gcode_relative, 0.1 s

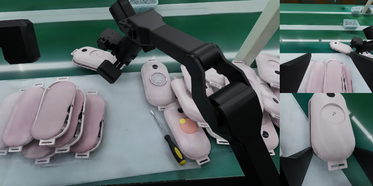R 497 78 21, 22 46 -86, 84 -54 -7, 78. L 355 252 279, 78 -1 -63, 0 -100 2, 86. Camera 72 14 536, 52 -2 -85, -6 -100 -1

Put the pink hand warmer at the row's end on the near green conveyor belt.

T1 G91 G1 X5.7 Y-2.2 Z-0.8 A0.0 B-0.4 C-3.0 S38.2
